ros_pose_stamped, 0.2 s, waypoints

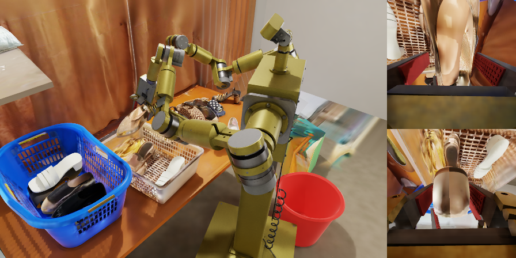R 569 -2 277, 11 60 -79, -99 14 -4, 56. L 577 47 283, 37 -6 -93, 92 -14 38, 81. Camera -71 994 966, 31 -76 -56, -93 -38 0
right_pose: {position: {x: 0.5690, y: -0.0022, z: 0.2770}, orientation: {x: -0.627, y: 0.710, z: 0.198, w: 0.253}}
right_gripper: {position: 0.0561}
left_pose: {position: {x: 0.5765, y: 0.0472, z: 0.2829}, orientation: {x: 0.744, y: 0.640, z: 0.125, w: 0.146}}
left_gripper: {position: 0.0809}

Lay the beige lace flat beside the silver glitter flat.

right_pose: {position: {x: 0.5706, y: -0.0301, z: 0.2551}, orientation: {x: -0.629, y: 0.707, z: 0.199, w: 0.255}}
right_gripper: {position: 0.0150}
left_pose: {position: {x: 0.5800, y: 0.0775, z: 0.2908}, orientation: {x: 0.744, y: 0.641, z: 0.123, w: 0.145}}
left_gripper: {position: 0.0830}
